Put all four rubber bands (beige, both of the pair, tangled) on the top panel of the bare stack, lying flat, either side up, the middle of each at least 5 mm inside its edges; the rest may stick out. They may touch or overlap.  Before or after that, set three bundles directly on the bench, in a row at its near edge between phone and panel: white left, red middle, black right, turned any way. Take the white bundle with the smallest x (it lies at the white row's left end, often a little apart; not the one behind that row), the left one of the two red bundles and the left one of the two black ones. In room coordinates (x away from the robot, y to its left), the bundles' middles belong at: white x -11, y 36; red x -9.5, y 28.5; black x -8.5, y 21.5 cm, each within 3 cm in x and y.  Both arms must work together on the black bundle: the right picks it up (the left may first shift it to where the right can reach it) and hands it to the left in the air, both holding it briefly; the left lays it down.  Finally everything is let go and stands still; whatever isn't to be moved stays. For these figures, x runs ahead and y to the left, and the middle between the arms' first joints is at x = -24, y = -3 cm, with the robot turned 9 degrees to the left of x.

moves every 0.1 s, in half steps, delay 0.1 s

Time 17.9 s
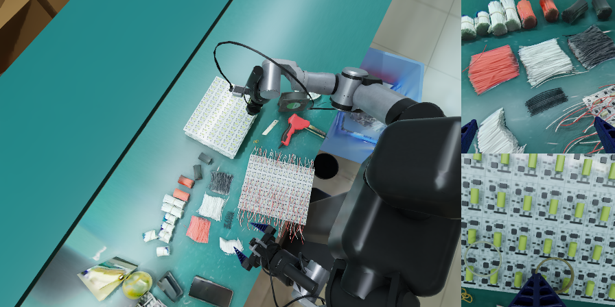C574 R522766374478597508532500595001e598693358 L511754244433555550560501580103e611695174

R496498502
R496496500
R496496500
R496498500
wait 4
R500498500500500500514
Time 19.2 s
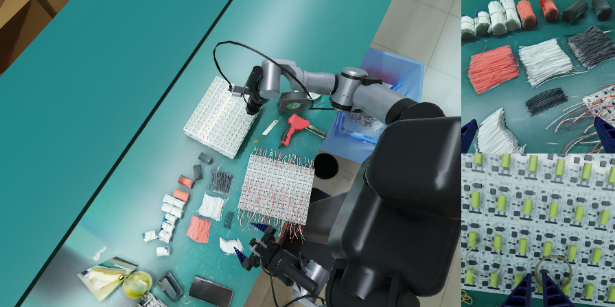C574 R522766374477597508531500595012e598693358 L511754244433555550560501580103e611695174

hold
R504482496
R507466489
R507466475500502502525
R512478462498502500525
R515492454498502500513
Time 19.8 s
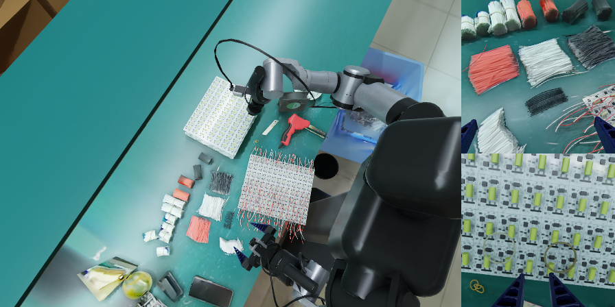C574 R523760370477597508532500595029e599693359 L511754244433555550560501580103e611695174

R512500450500504500500
R514506444500504500500
R513508442500504500500
R516512444
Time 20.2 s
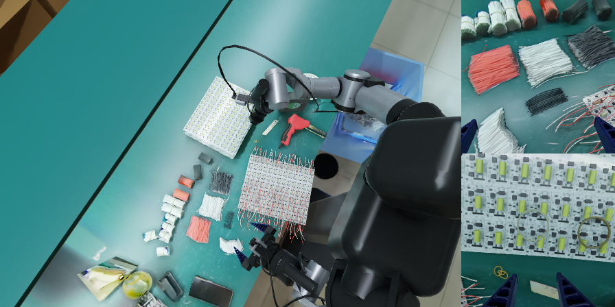C574 R525759360477597509536500593036e601696357 L511754244433555550560501580103e611695174

R516514444500502498500e506504499
R516522448500504498500e508502501
R515528456
R512532466
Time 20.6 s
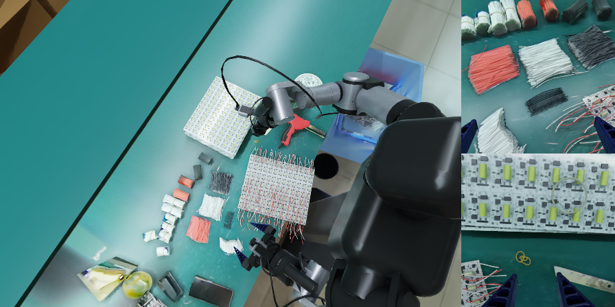C574 R528763349477597510539500592036e602698356 L511754244433555550560501580103e611695174

R511534477498502500500
R510530485
R511530489
R507530493e504502500
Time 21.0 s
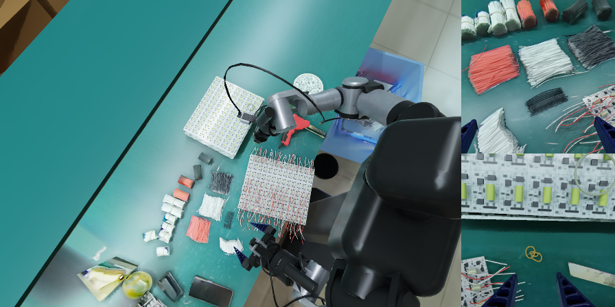C574 R529769345477597510539500592036e604701354 L511754244433555550560501580103e611695174

R509532495e504502500
R508518499
R506516499
R506520499
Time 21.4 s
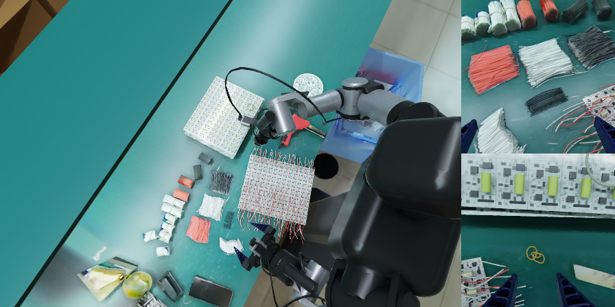C574 R530773344477597509539500592036e605701354 L511754244433555550560501580103e611695174

R508522497
R506514497
R506512497
R506514499
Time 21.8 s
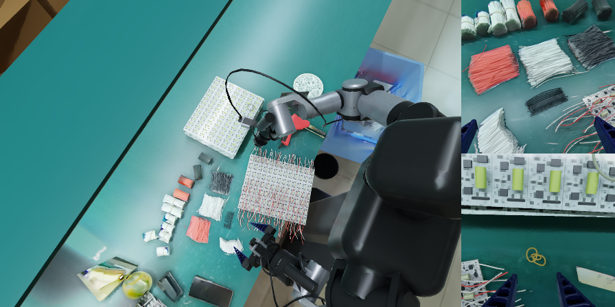C574 R530776344477597509539500592036e605702353 L511754244433555550560501580103e611695174

R508516499
R506516499
R506514497
R506508497
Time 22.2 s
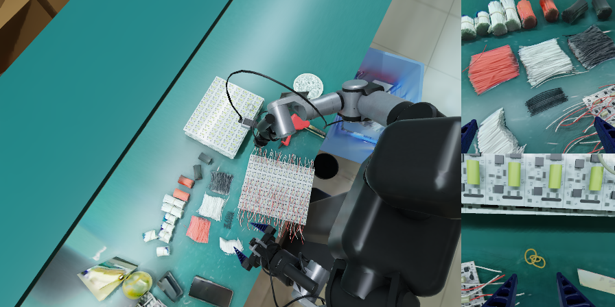C574 R531778344477597509539500592036e606703353 L511754244433555550560501580103e611695174

R504504500
R504504500
R504504500
R504504500
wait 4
R498512500
R496520500
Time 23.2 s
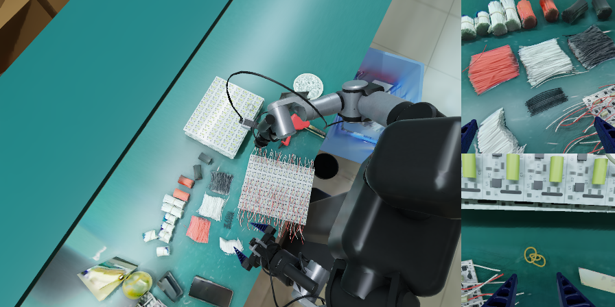C574 R531779343477597509539500592036e606703352 L511754244433555550560501580103e611695174

R496520498
R498514500
R498510500
R496510500
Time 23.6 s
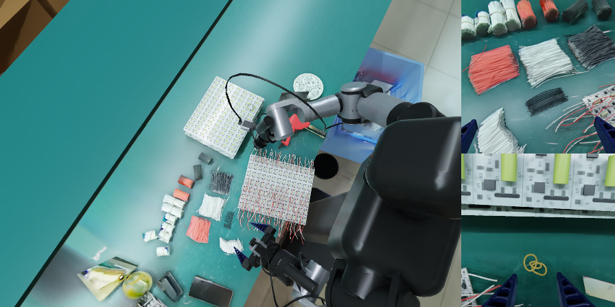C574 R531783344477597509539500592036e605704351 L511754244433555550560501580103e611695174

R496512500
R496510500
R496510500
R496506500
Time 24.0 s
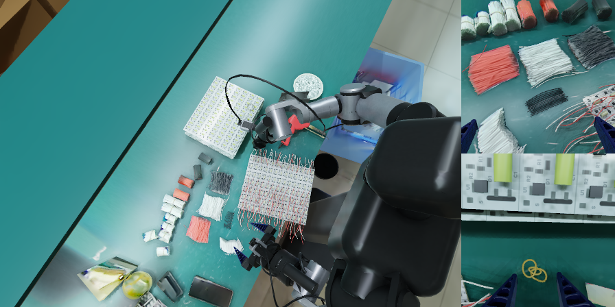C574 R530785344477597509539500592036e605704350 L511754244433555550560501580103e611695174

hold
hold
R498500500500500500465
R498500500500500500465
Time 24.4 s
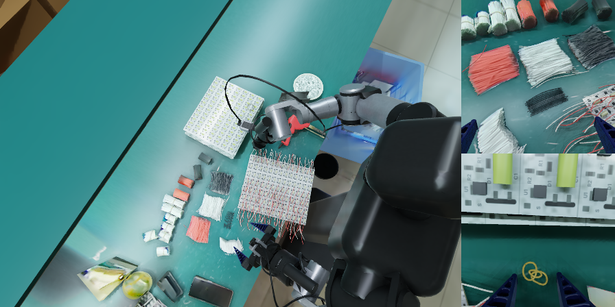C574 R530786344477597509539500592029e605705350 L511754244433555550560501580103e611695174

R500500498500500500479
R500500498500500500483
R500500498500500500483
R500500498500500500483
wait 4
R494470501
R488442503
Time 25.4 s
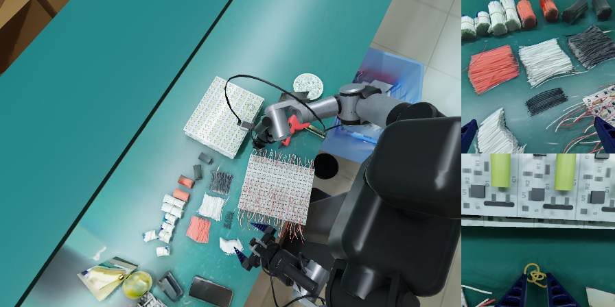C574 R530785344478597509539500592019e604704350 L511754244433555550560501580103e611695174

R475410511
R473396511
R467412514
R466436516
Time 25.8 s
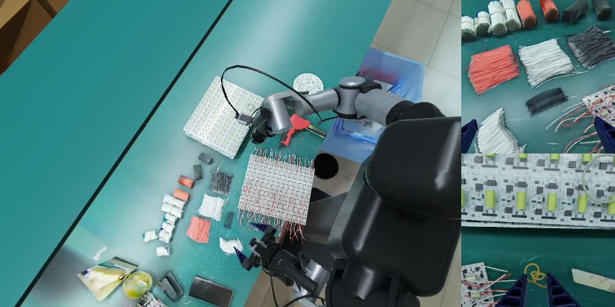C574 R527769345478597509539500592019e601699354 L511754244433555550560501580103e611695174

R464462520
R460478523
R464490518
R468494516
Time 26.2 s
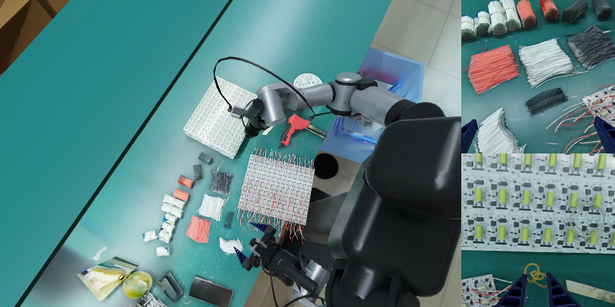C574 R520762349478597510539500592019e595695354 L511754244433555550560501580103e611695174

R472496515
R472498515
R481498508e484484502
R485502506e486486502
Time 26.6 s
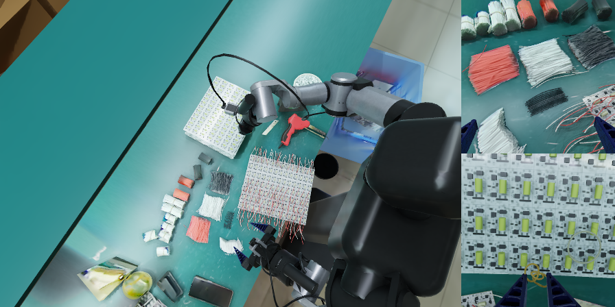C574 R514762351477597509539500592019e590693353 L511754244433555550560501580103e611695174

R487506510
R487506508
R491502505
R492504503
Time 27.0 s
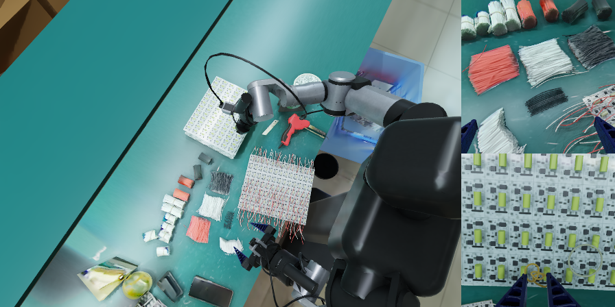C574 R512763353478597510539500592019e588692353 L511754244433555550560501580103e611695174

R492508503
R494508503
R494508505
R492506503
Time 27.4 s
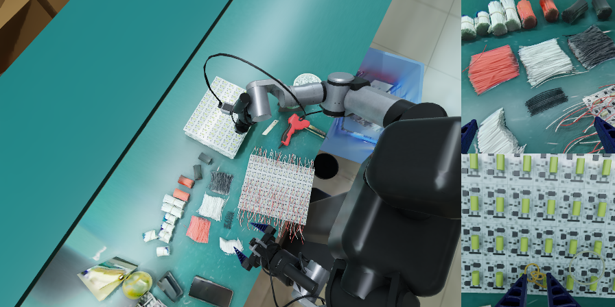C574 R511765353478597509539500592019e587692352 L511754244433555550560501580103e611695174

R494502503
R496498500
hold
hold
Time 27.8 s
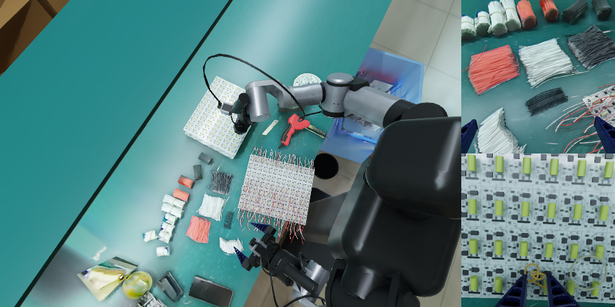C574 R511766354478597509539500592019e587692352 L511754244433555550560501580103e610696174

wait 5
R500500500500500500516 L488506516498506498460
R500500500500500500516 L476510533493510495460
R506480499500498502512 L465510542491512495464
R514462496 L461508547494514497483
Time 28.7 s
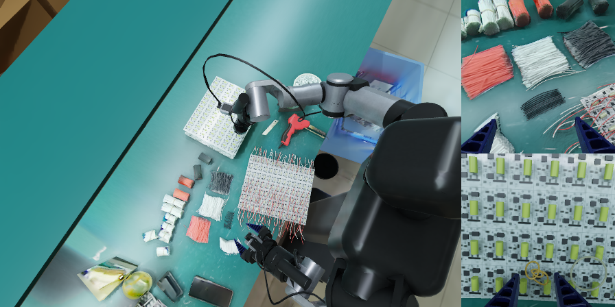C574 R510765353477597510539500592032e588692352 L508756248437558551564502577064e604701174

R528464495503494508508 L463510547494514497494e411544496
R538470494504490514508 L463512545491514495500e407540501
R543484493504490514500 L463512547491516495500
R536490494504492514500 L463510547493514495500
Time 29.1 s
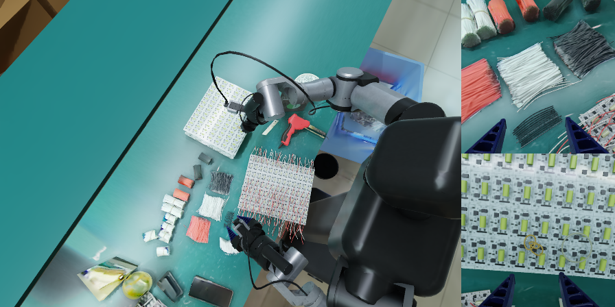C574 R516758353470595511534500594040e596692358 L501759257445564554572503570053e586710175

R532496494503492512500 L463512545492514497500
R530496497503494510500 L463512547492514497500
R528498495503494510500 L465512546491514495500
R528498497503494510500 L463512547491516495500
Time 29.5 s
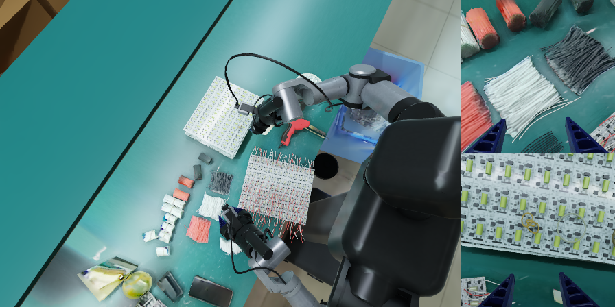C574 R522757351461592512529500596040e608694361 L494762267453569555579504562053e569716181

R530496497501494510500 L463512547491516495500
R528496497501494510500 L463514545491514495500
R528496497503494510500 L465514544491514495500
R526498497503494510500 L465514544491514493500
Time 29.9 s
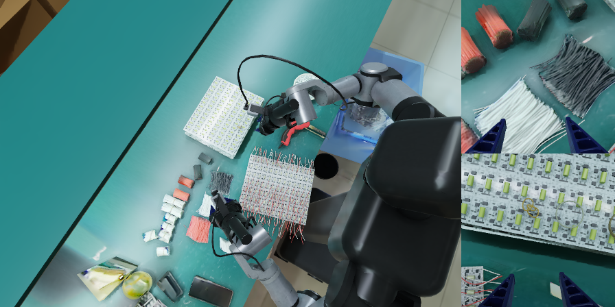C574 R528756351454588511524500597040e617694363 L487764276462574555585504552053e553717188

R516500498 L465512544491514495500
R508500501 L463512543491514495500
L465516542491514493500
L463514543491512495500
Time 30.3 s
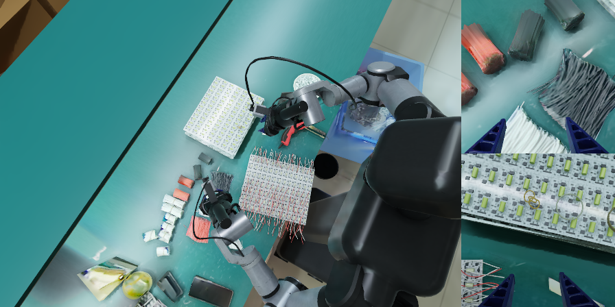C574 R530755350451586511522500597040e623694364 L480767286472579554590503543053e539715198

L468512538491512495500
L474510537493512495500
L477510529496508496500
L483508526496506496500
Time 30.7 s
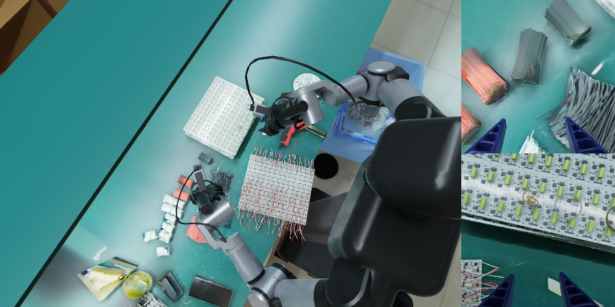C574 R530755350451586511523500597040e623694364 L473770293479583552594502535053e529710208

L485508524496506496500
L485506524496508496500
L491504513
L491502513
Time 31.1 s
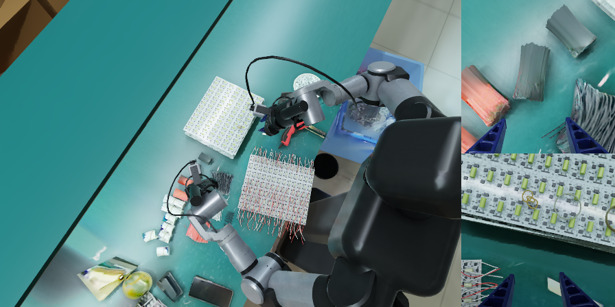C574 R530755350451586511523500597040e623694364 L470771298483585550595501530053e524706216

L492506515498504498500
L492504515498506498500
L493502509
L497502508498502498500
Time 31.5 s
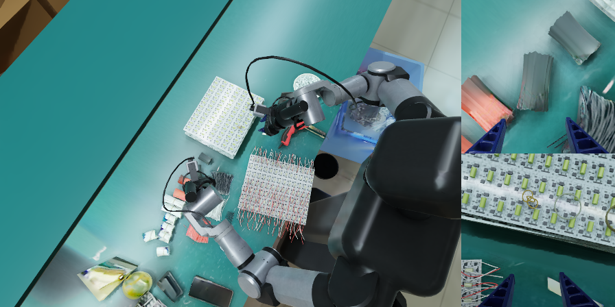C574 R530755350451586511523500597040e623694364 L468772300485586549596501528053e522704220

L497502512
L495502513500504498500
L495502511
L493502509498502498500
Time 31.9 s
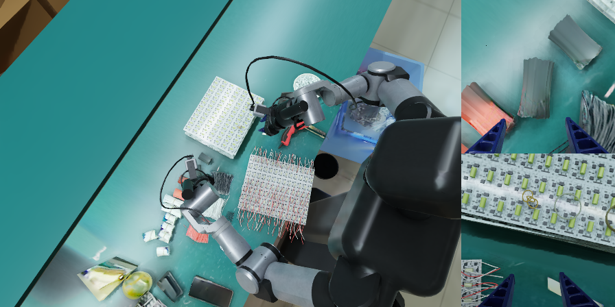C574 R530755350451586511523500597040e623694364 L467773302487586549597500526053e521702223

L497500506
hold
hold
hold
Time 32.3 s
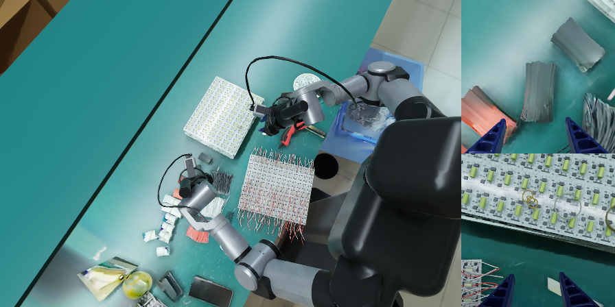C574 R530755350451586511523500597040e623694364 L466773302488587548597500525053e520701225

hold
L502506504508506501500
L501512508517510504500
L498524502516510502500
L498528504514510502500
L497528508508504501500
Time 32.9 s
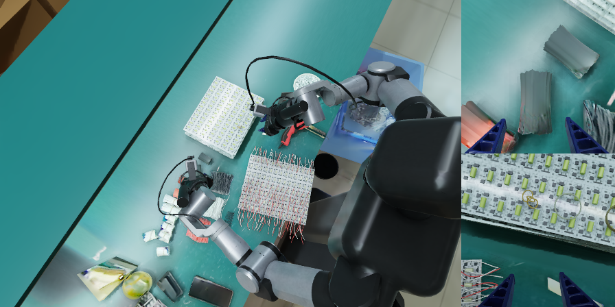C574 R530755350451586511523500597040e623694364 L466775305490581558599500517053e521702224

L499526510504502500500
L497512508
L497510508
L497512510
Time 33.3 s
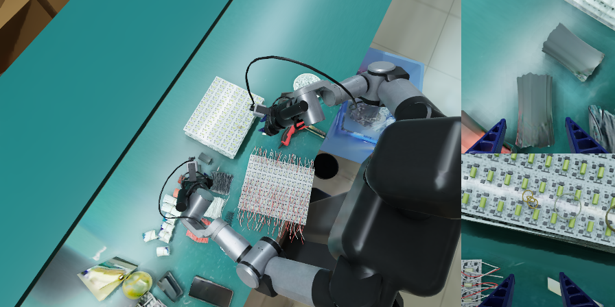C574 R530755350451586511523500597040e623694364 L466779306491579561599500515053e521701227

L499512512e490482517
L499508506e489486507
L494510499
L496510500
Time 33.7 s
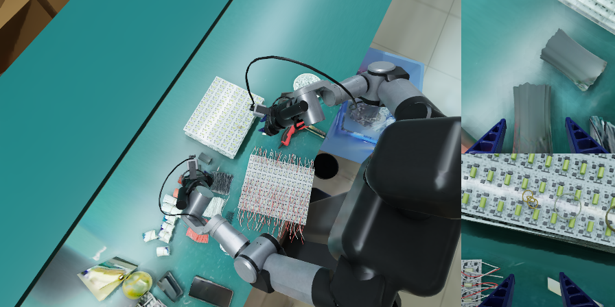C574 R530755350451586511523500597040e623694364 L466782309491579561599500515053e520699230

L499508506
L499508508
L497506506
L498504502500498498460
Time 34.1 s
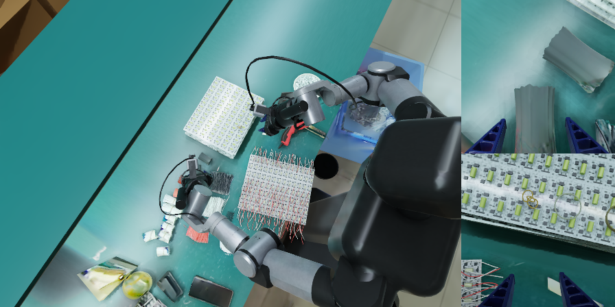C574 R530755350451586511523500597040e623694364 L465783310491579561599500514053e520697234

L498500500500498498460
L500500502500500500462
L500500502500500500472
L500498502500500500473
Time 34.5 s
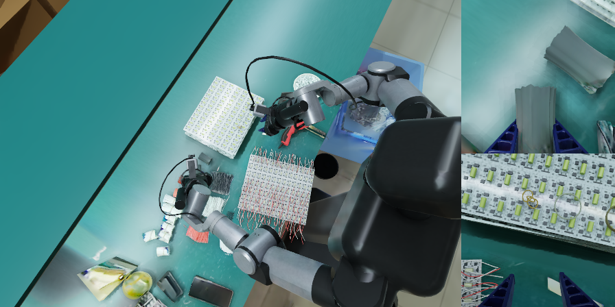C574 R530755350451586511523500597040e623694364 L465784310491579561599500515029e519696235

L500498502500500500473
hold
L500502496
hold
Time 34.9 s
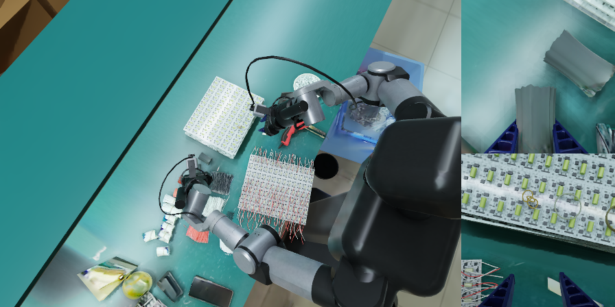C574 R530755350451586511523500597040e623694364 L465783310491579561599500515028e519696234

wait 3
L504476496
L505450491
L520444498502506504490
L533452504502508502490
L547470505502508500490
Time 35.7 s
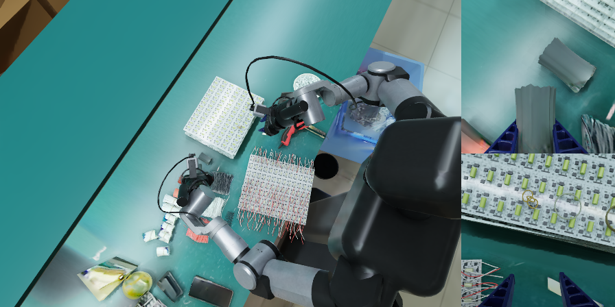C574 R530755350451586511523500597040e623694364 L468775309492579561599499514028e520701224

L553480506502508502490
L561494505500510502490
L559496507500510500490
L559498509500508500490
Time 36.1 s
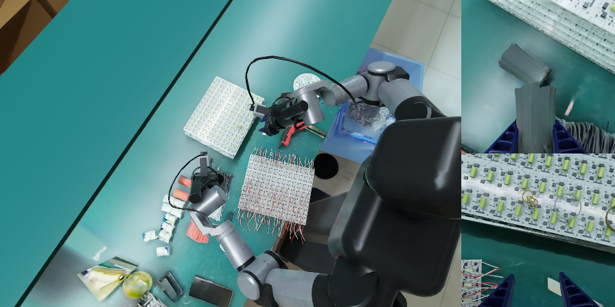C574 R530755350451586511523500597040e623694364 L479772309495579561600500509028e523705217

L559498507500508500490
L561498509500510500490
L559498509500508500490
L562500511502508500490
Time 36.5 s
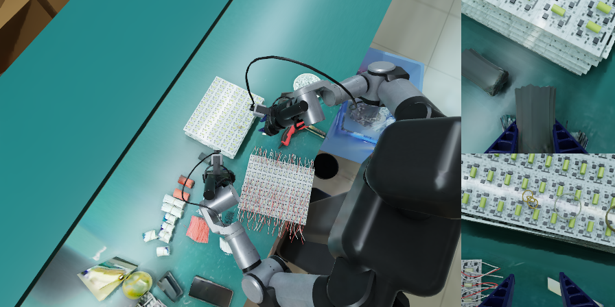C574 R530755350451586511523500597040e623694364 L491772311498579561600500503028e526708214

L564500513502510500490
L558502513500508500490
L554502514500506500490
L542508511
